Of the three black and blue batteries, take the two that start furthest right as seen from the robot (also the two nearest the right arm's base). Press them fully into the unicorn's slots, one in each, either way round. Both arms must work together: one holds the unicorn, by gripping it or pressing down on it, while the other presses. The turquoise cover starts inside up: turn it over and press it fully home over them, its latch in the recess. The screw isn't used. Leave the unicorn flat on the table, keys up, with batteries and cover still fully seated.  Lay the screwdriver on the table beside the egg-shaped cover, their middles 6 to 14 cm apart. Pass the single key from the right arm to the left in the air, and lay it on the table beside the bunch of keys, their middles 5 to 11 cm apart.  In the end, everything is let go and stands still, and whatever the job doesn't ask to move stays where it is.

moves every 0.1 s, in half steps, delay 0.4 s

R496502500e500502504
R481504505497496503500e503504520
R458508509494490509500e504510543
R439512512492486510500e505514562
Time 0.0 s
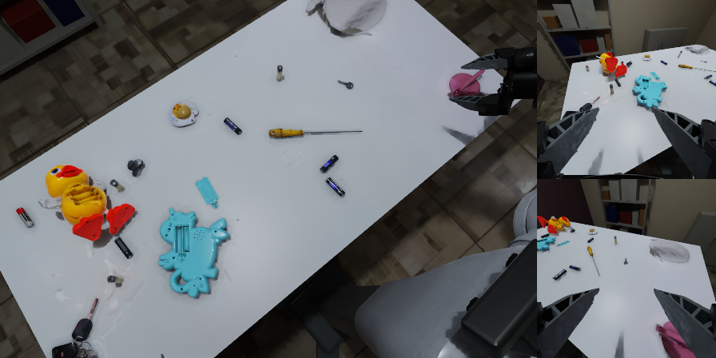C572 R597652350428559537546501589082e671622255 L449652222476558578595499530083e531611132

R422516512489484511500e502514581
R405520511487480510500e498512596
R396526508487476506500e492506611
R391528504487474501500e482498620
R390532499486474497500e473488625
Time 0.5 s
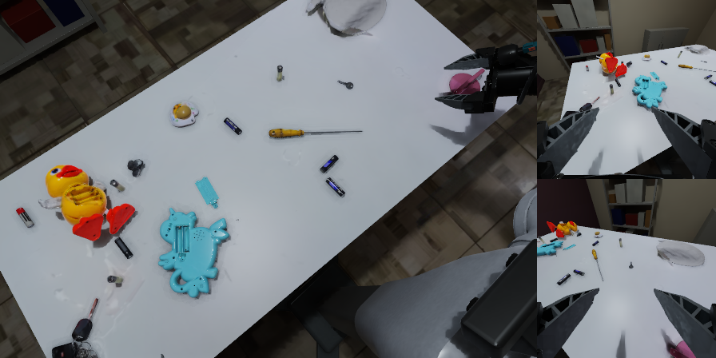C572 R588655351423557529540508591082e671624264 L449652222476558578595499530083e531611132

R396536497488474491500e462476627
R406542497491476484500e453464623
R422546501494478476500e444452618
R439546506499480471500e438440607
R457544517505484467500e433430592
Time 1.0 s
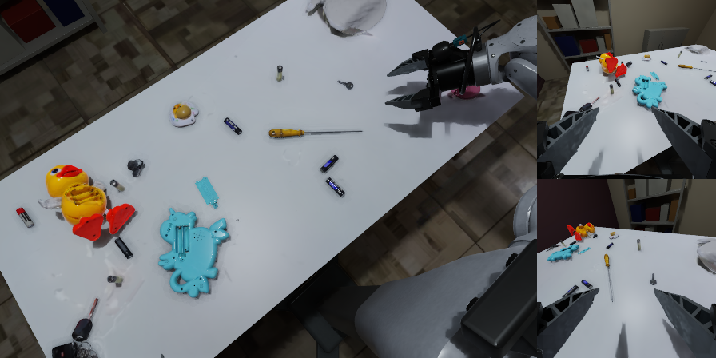C572 R562663352418557505521521595082e667623291 L449652222476558578595499530083e531611132

R476542527508490464500e430424578
R495544533509492463500e432424563
R507520552516496465500e436418546
R514504562519498469500e442422533
R521500556517500473500e449432520
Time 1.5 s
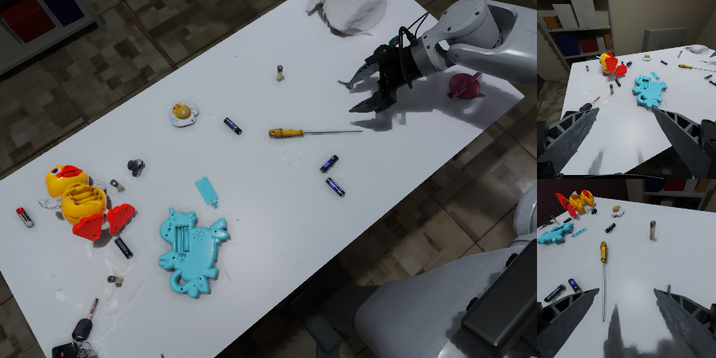C572 R547675354434574492512521597082e653610317 L449652222476558578595499530083e531611132

R522496552516502476500e459444511
R518492542514502482500e469458507
R510494528508502490500e481474503
R504496510e493488501
R502498505
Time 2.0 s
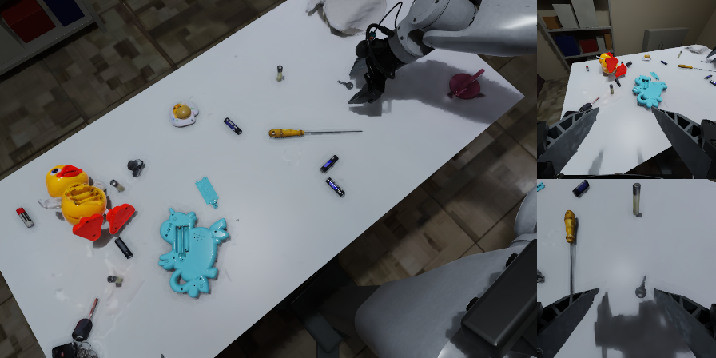C572 R550681365455589500514507599082e640594326 L449652222476558578595499530083e531611132

hold
hold
hold
R497504501500502500460
R497510501500504500460
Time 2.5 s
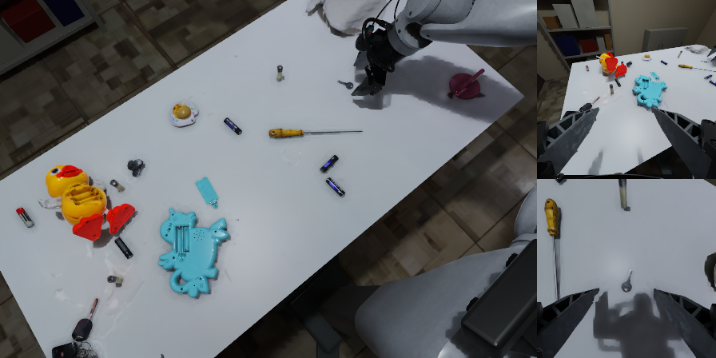C572 R553680371463593506516500599082e635588327 L449652222476558578595499530083e531611132

R498514499500504500470
R497514497500504500490
R498514495500504500491
R500512496498502499493
R500512496
R500510500
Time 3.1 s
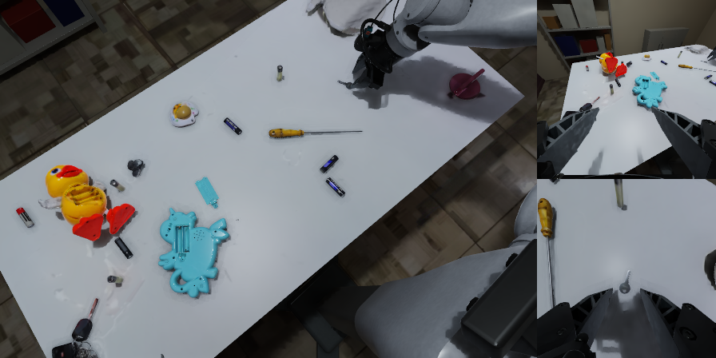C572 R552682371463593507519500598039e635589328 L449652222476558578595499530083e531611132

R500510500
R500508500
R500506500
R500506500
R500506500
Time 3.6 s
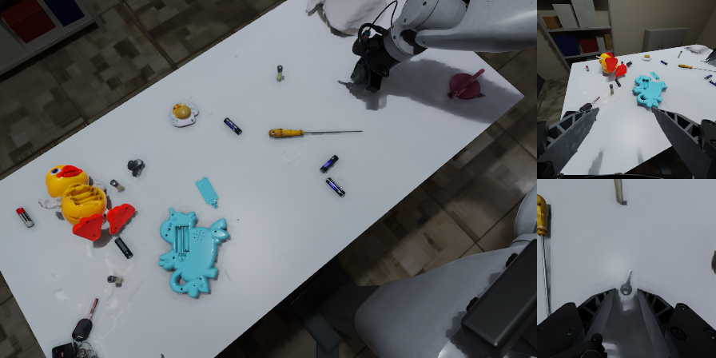C572 R552684371463593507520500598032e634589328 L449652222476558578595499530083e531611132

R500508500
R500508500
R500508500
R501508498
R503512497
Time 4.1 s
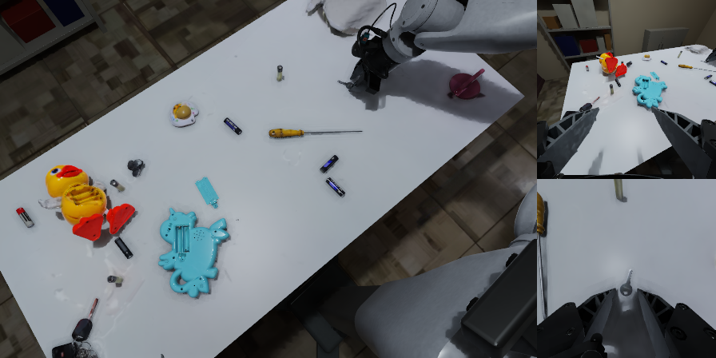C572 R552686371463593507520500598032e634589329 L449652222476558578595499530083e531611132

R503514497
R506514496
R509514495
R509514493
R509514493
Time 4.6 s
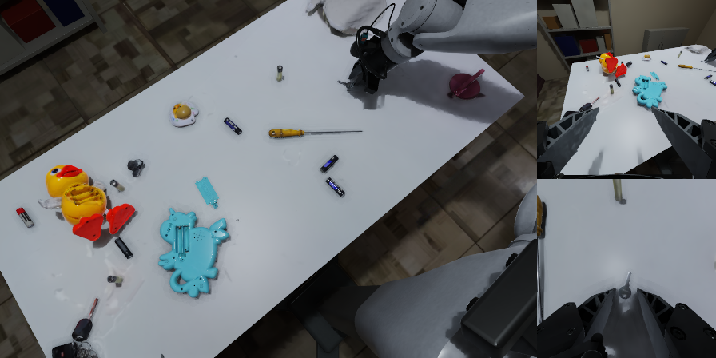C572 R551686371462592508520500598032e633590329 L449652222476558578595499530083e531611132

R509514493
R509514493
R509514493
R509514493
R509514493
R509514493
R509514493
R509514493
R509514493
R509514493
R509514493499502497479
R509514493499502497479
R500500500500500500488
R500500500500500500494
R500500500500500500494
R500498500500500500494
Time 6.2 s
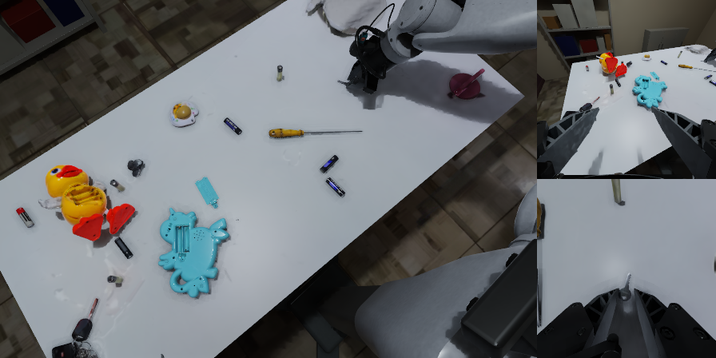C572 R550686372462592509520499598022e633590329 L449652222476558578595499530083e531611132

R500498500500500500504
R500500500500500500514
R500500500500500500511
R500500500500500500505
hold
hold
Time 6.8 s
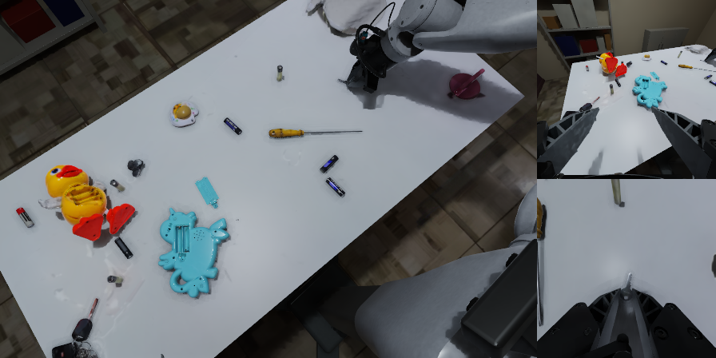C572 R550685372462592509520499598018e633589329 L449652222476558578595499530083e531611132

hold
R504500500
R507500499499498497500
R508498497499496497500
R504498500
R504500501498498499500
R504504500
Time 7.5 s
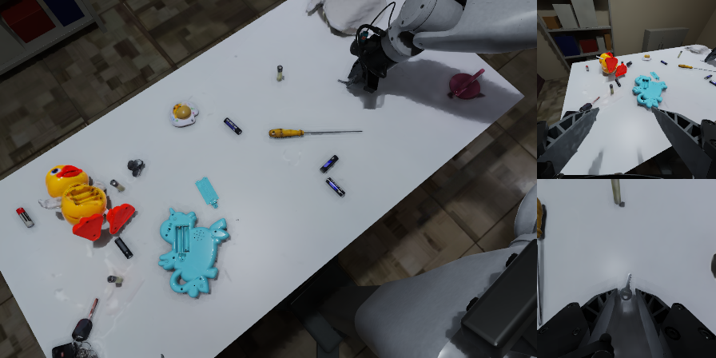C572 R551685372462592508520499598027e633589329 L449652222476558578595499530083e531611132

R503504503
R502506501
R502506501
R502508501
R502506501
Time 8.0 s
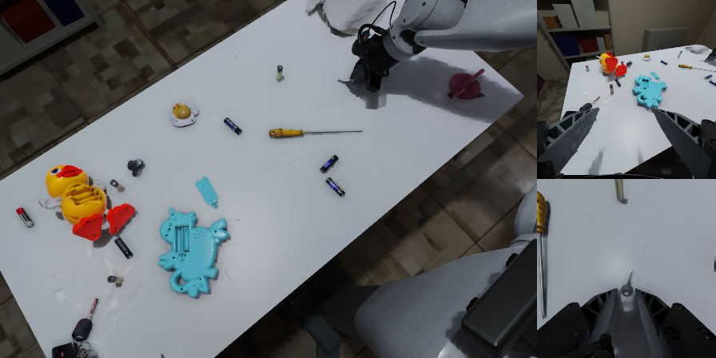C572 R552685371463593506518500598027e633589329 L449652222476558578595499530083e531611132

R502504501
R503504499
R503504499
R503504499
R503504499
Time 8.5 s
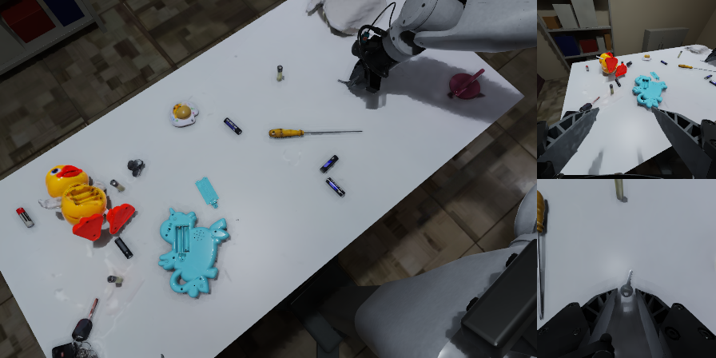C572 R552686372462592506517500598026e633589329 L449652222476558578595499530083e531611132

R503504499
R503504499
R503504499
R503504499
R503504499
R503504499
R503504499
R503504499
R503504499501498498484
R503504499501498498484
R501504496498500499491
R501504496498500499492
R501504496498500499492
R501504496
R501492496
R501480496
R498470499
R497464503
R497464503
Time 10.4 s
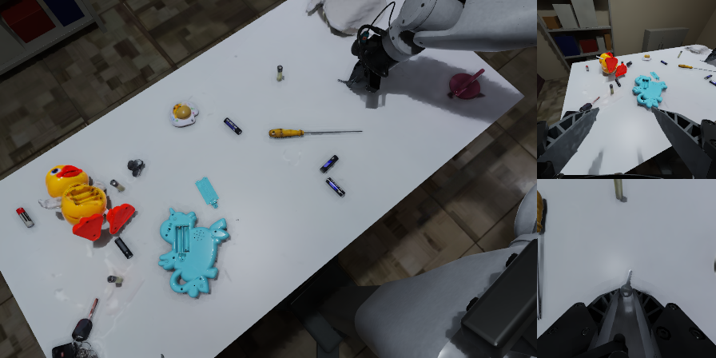C572 R552686372463593506517500599018e633589329 L449652222476558578595499530083e531611132

R497476503
R495488502
R498496499
R498496499
R497496501
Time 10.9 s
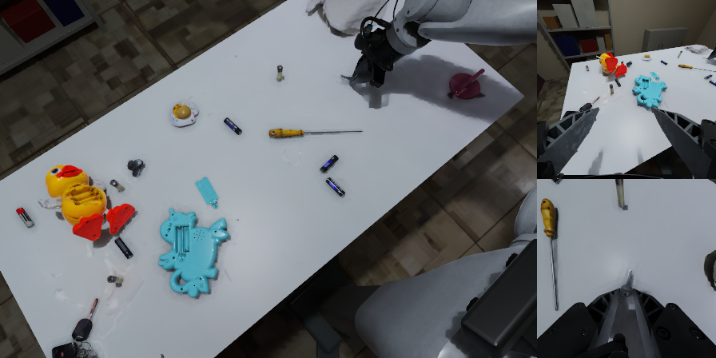C572 R552680371464593506517501599018e634588328 L449652222476558578595499530083e531611132

R497496501
R497496501
R497496501
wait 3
R487490499504496500490e496494500
R452466491513484499490e477480504
R401432473523466501490e451458508
R356410444534450501490e426442507
R325402404540436501490e406434503
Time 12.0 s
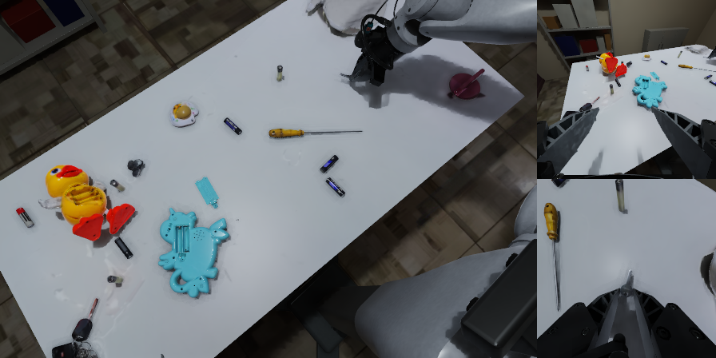C572 R552679371463593506517500599018e633586328 L449652222476558578595499530083e531611132

R312408351542426502490e387432496
R317424301540418501490e376434487
R338446260536414502490e370442476
R372470239532416502490e373454468
R417492240525422502490e386466463
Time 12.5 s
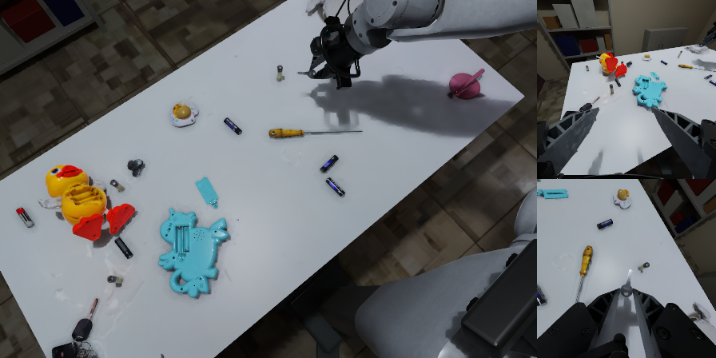C572 R520658358456588516479472594018e619576328 L449652222476558578595499530083e531611132

R455506264519432501490e403476463
R482512314513446501490e425486468
R499512385506468500490e454494480
R502508453503488499490e480498490
R503506488
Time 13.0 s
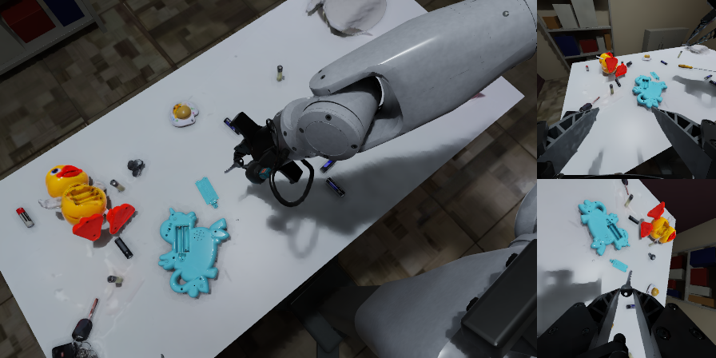C572 R486646299444582506429448547018e591564322 L449652222476558578595499530083e531611132

R501504498
hold
hold
hold
hold
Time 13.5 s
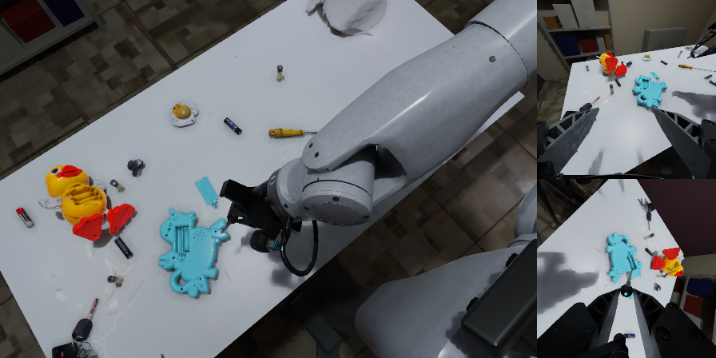C572 R485647279443582498421446530018e582562318 L449652222476558578595499530083e530612133

L503500519503506503500e489510500
L515498564509526514500e462532502
L537492623517550526500e426558507
L566482662524568538500e397570519
L594470674524580548500e381566532
L612468655520584553500e375550543
L612472623515578554500e386528547
L594482583510562545500e409510543
L562490544506540528500e446500528
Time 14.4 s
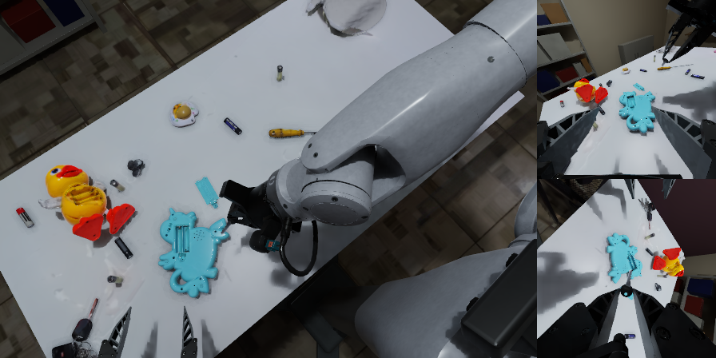C572 R485647279443582498421446530018e582562318 L458650247497544590598521493083e516621135

L524496516502516512500e478498513
L505498504
hold
hold
hold
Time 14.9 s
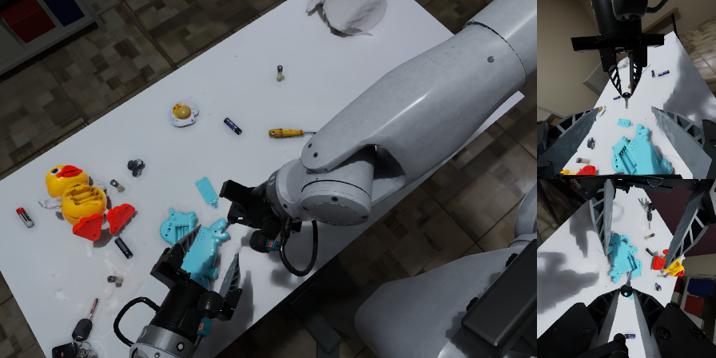C572 R485647279443582498421446530018e582562318 L479646270529540587568555451083e494627144

L503504503500500500460
L503508508500500500460
L503508508501500498460
L503508508503500499479
L501506507500500500492
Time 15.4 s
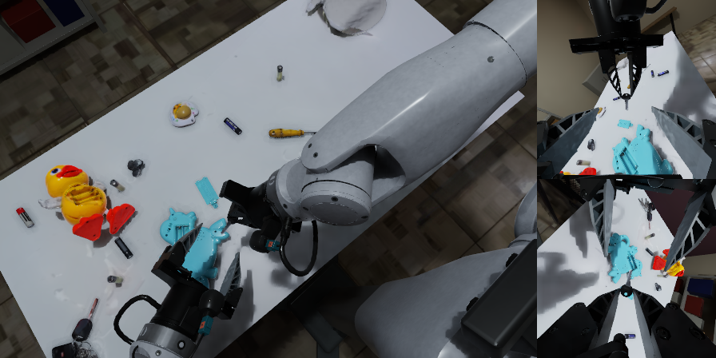C572 R485647279443582498421446530018e582562318 L480646270530540587567555451075e493627144

L502506505500500500491
L501504507500500500491
L502506505500500500495
L502504505
L502504505
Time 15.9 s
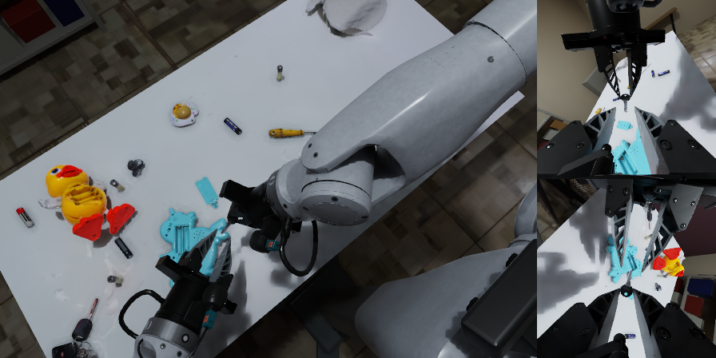C572 R485647279443582498421446530018e582562318 L480647272530540587567556451029e492627145

L501504507
L501504507
L501502507
L501502507
L502504505
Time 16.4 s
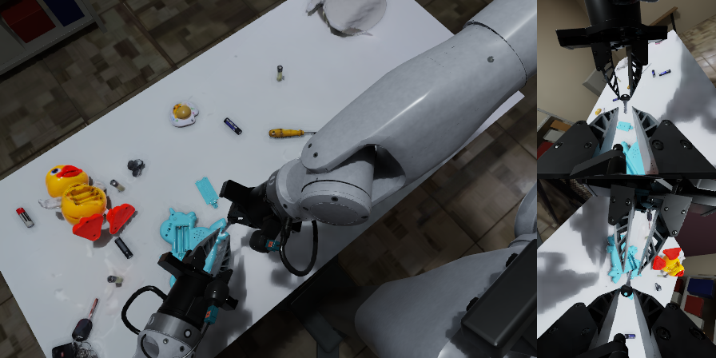C572 R485647279443582498421446530018e582562318 L481648273530540587567556452020e490626145

L502504505
L502502505
L500502504500500500479
L499500502500500500479
L500500500500500500493
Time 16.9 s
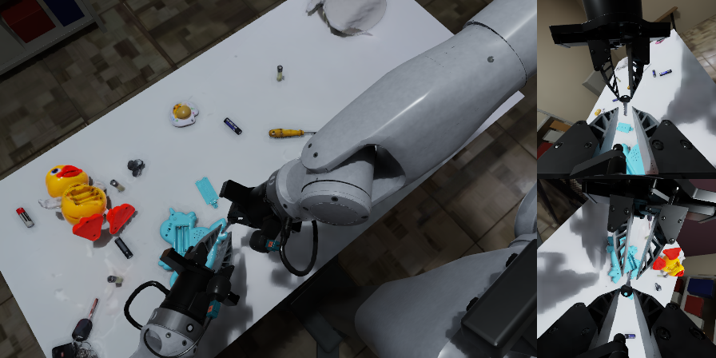C572 R485647279443582498421446530018e582562318 L481649275530540587567556452020e489625146

L500500500500500500495
L500500500500500500495
L500500500500500500495
hold
hold
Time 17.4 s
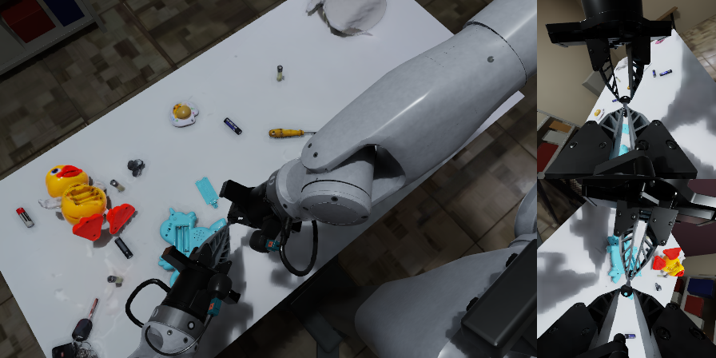C572 R485647279443582498421446530018e582562318 L482649276530540587567556451005e488625146

hold
hold
R500500500500500500527
R500500500500500500527
R500500500500500500518
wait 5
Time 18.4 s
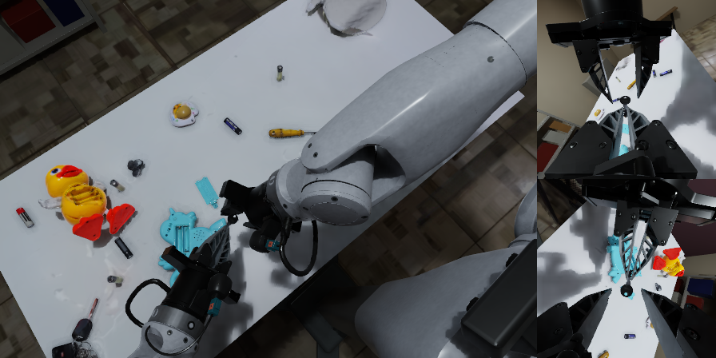C572 R485647279443582498421446530044e582562318 L482649276530540587567556451005e489625146

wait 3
L472504495500486489495e511506494
L401520478500450468495e541518480
L320554434498410445495e577526464
L280602366495386433495e605526458
L295640301488380433495e617518461
L355642282484396442495e607506470
L425600338487434462495e571500483
L475542428493474484495e530498495
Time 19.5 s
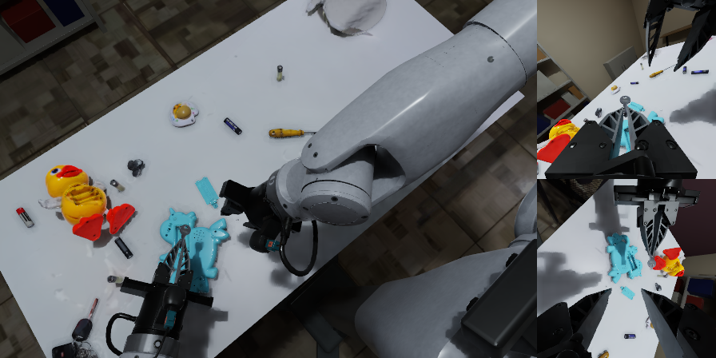C572 R485647279443582498421446530044e582562318 L456656267499536593594532489005e498628142

L494506483499494497495
L497498497
hold
hold
L499510497
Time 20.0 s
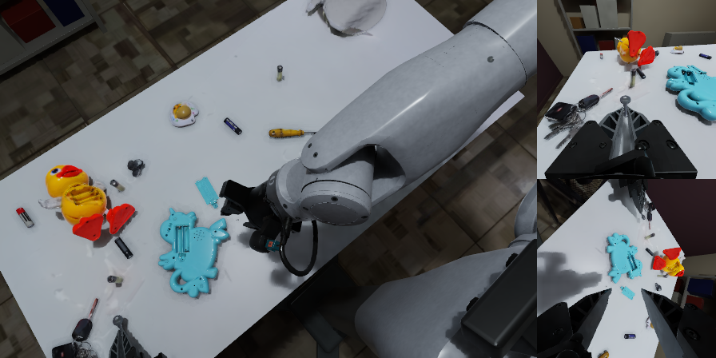C572 R485647279443582498421446530044e582562318 L431680231460552576588500547005e517630136

L498520499
L501524498
L500516500
L499512502
L499512502
L499506502500500500514
L497502501500500500512
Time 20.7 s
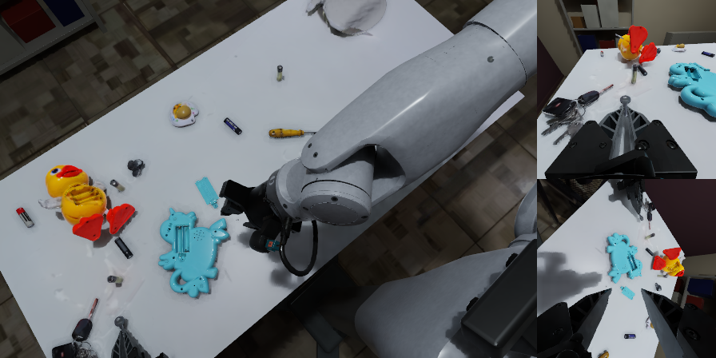C572 R485647279443582498421446530044e582562318 L430683231460551576588500547005e517630137

L497500501500500500508
hold
hold
hold
L500490500500500500540
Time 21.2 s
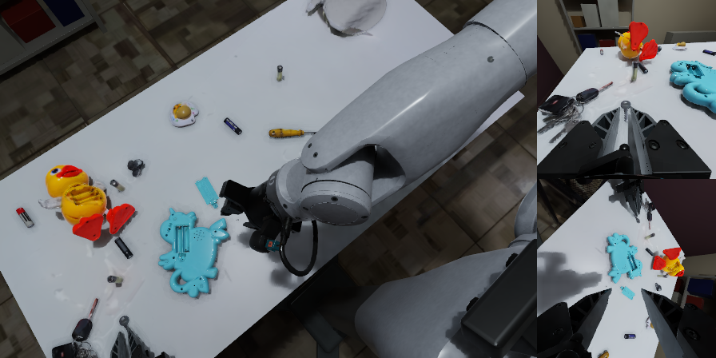C572 R485647279443582498421446530044e582562318 L430685231460551576588500547016e516631137

L500478500500500500540
L502468501499502502540
L503470499500500500532
L501470498500500500520
L501470498500500500507
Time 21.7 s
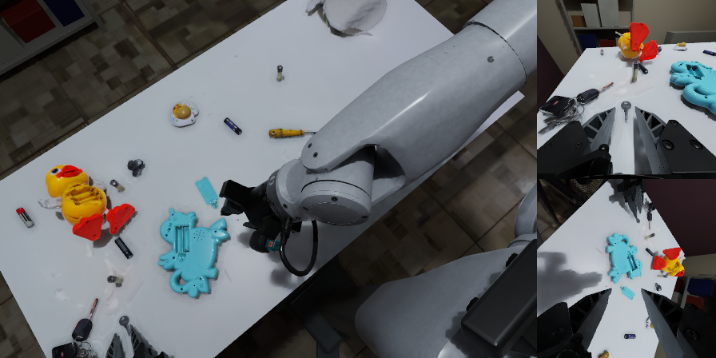C572 R485647279443582498421446530044e582562318 L430684231460552576588500547040e516631137

L500472500
L500486500
L501496498
hold
hold
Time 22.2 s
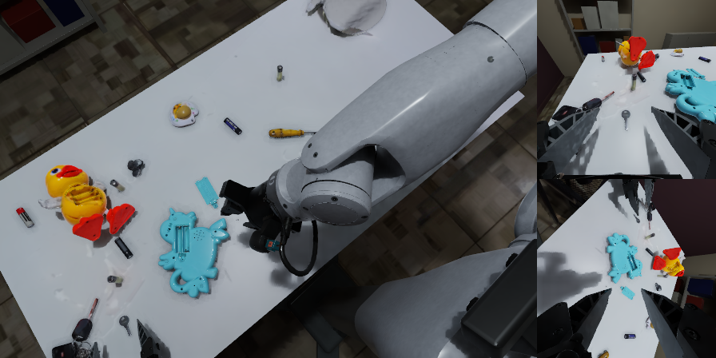C572 R485647279443582498421446530044e582562318 L430676231460552576588500547081e517629136

R501504518494508500500e510504508
R509514568479528498500e535516527
R522528632462554498500e568532547
R542548679448576496500e594548557
R568570700441588498500e611562555
R594586695438592499500e618570545
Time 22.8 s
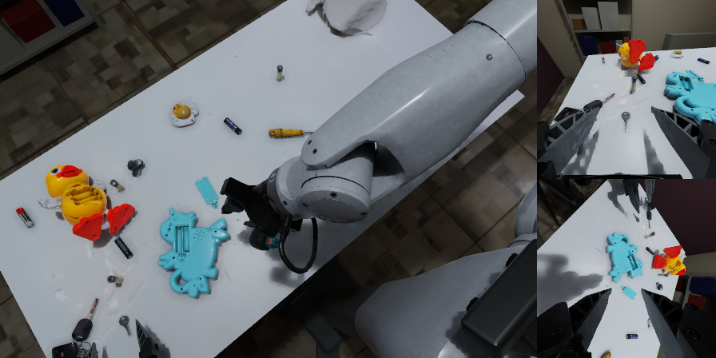C572 R486649282444583497422448536044e584563319 L430675231460552576588500547081e517629136

R609596664442588500500e613570530
R601588625455572499500e592560518
R570560571472544500500e558540506
R529524529489520500500e527516502
R508504507
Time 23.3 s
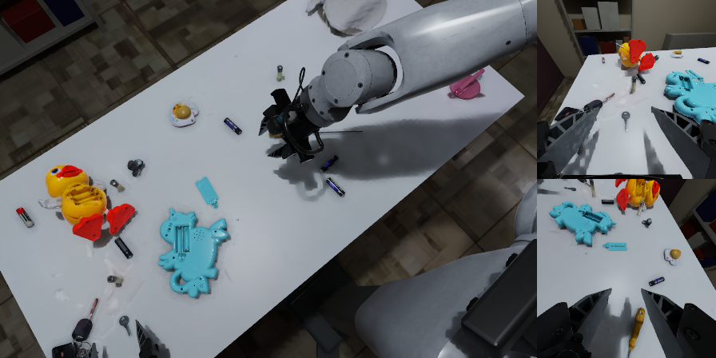C572 R501665324443582496470484594044e605575330 L430675231460552576588500547081e518629136

hold
hold
hold
R498510499
R496520500
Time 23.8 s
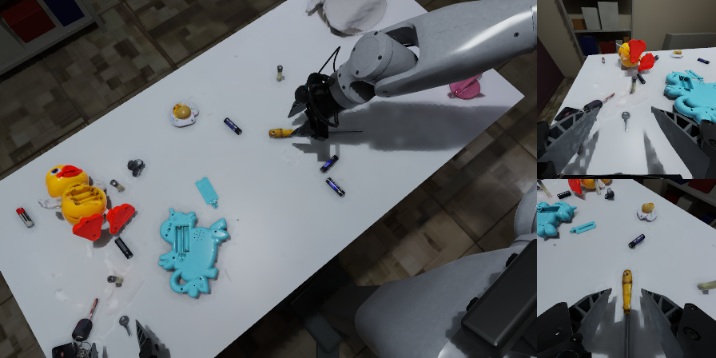C572 R513675337443582498497500600044e616583333 L430675231460552576588500547081e518629136

R495526502500500500493
R495526502502498501493
R497526501
R500526500
R500516500
R502514501
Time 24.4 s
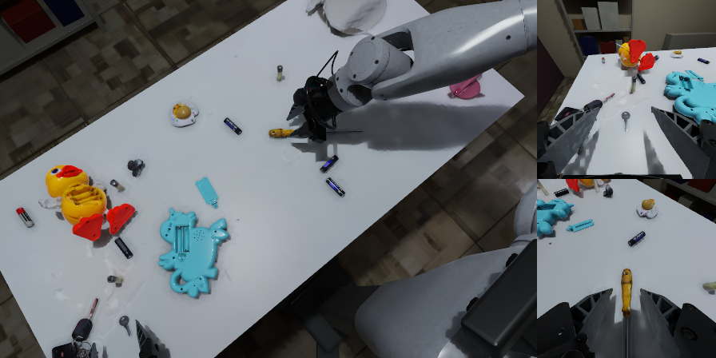C572 R512678337442582498497500600039e615584333 L430675231460552576588500547081e518629136

R499514502
R500514500
R500512500
R501508503500500500469
R501504503501500498469
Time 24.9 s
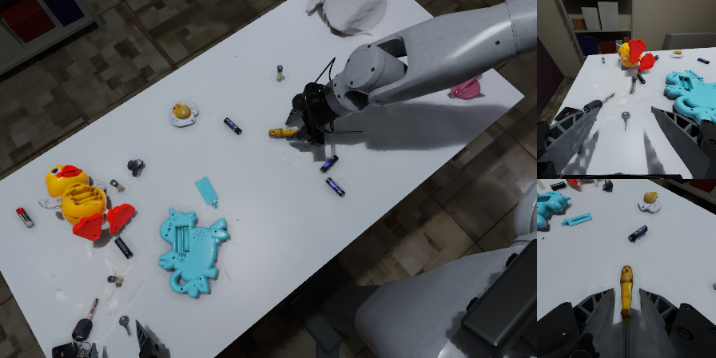C572 R512682337442582498496500600038e613585334 L430675231460552576588500547081e518629136

R500502500501500498483
R500502500500500500490
R500502500500500500490
R500502500500500500490
R502490501
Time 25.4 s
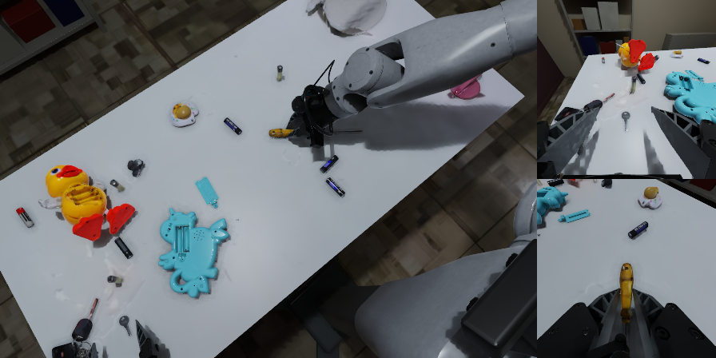C572 R512685337443582498497500600017e612586335 L430675231460552576588500547081e518629136

R502478501
R498468499
R496464500
R496464500
R497476501
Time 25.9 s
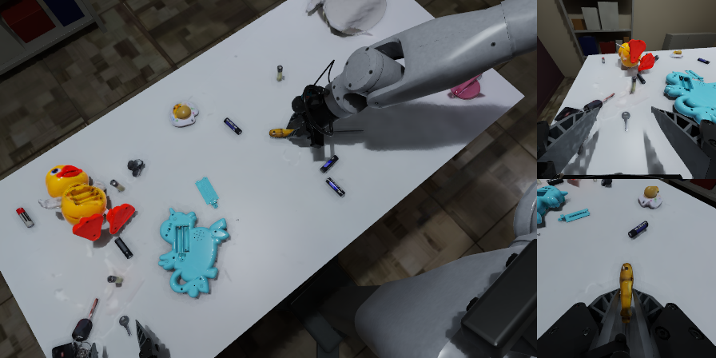C572 R512684337443582498497500600017e612586335 L430675231460552576588500547081e518629136

R498488499
R498494499
R498496499
R498496499
R498496499
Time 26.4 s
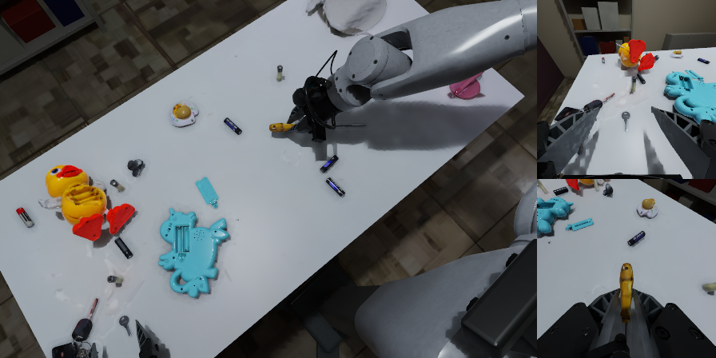C572 R512678338443582498497500600017e615584333 L430675231460552576588500547081e518629136

R498496499
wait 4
R496500505e496500500
R483498521505500498490e483502504
R464494546512502498490e467506506
R447492563516502498490e452510511
R430488571518502499490e439516512
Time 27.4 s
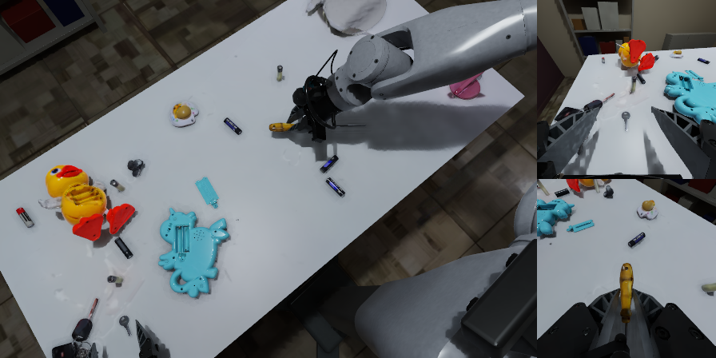C572 R512677338443582498497500600017e614584333 L430675231460552576588500547081e518629136

R413484573518504499490e426522511
R401482568515506500490e418532510
R392482560512508503490e413542506
R390486548507512505490e413550502
R393494537502514505490e411558497
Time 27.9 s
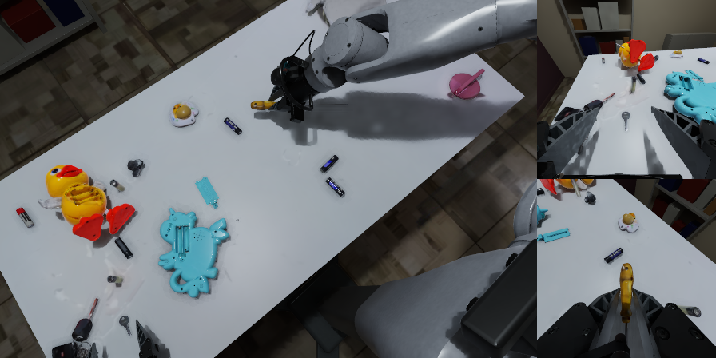C572 R499673352443582509499489599017e605586335 L430675231460552576588500547081e518629136

R403506526496514505490e416562490
R416518516490516504490e420566485
R432532509486518503490e428568480
R447542503482520501490e438564477
R465550497481518499490e447558477
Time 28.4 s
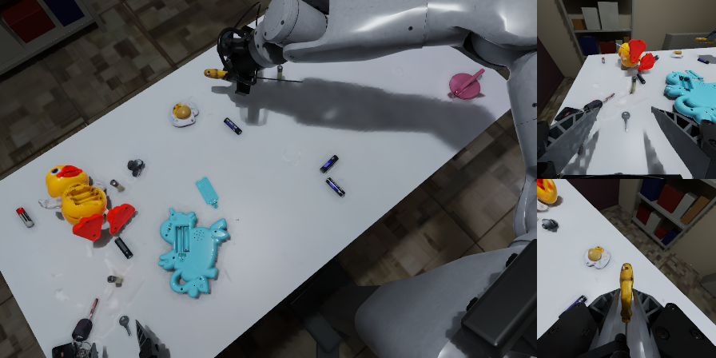C572 R473668367442579521511482598017e584597336 L430675231460552576588500547081e518629136

R477552493482514497490e460548477
R487546490486512498490e471538482
R493530491492508499490e483524489
R499516493e491510494
R499508497
